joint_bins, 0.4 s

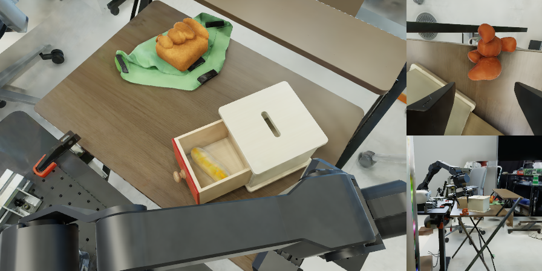R joints -38 138 119 -62 -11 45, 416 -287 86, 25 5 -97, -96 -12 -25, 60. Camera 243 -241 610, 34 29 -90, 65 -76 0

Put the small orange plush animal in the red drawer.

130 141 117 151 127 119 181
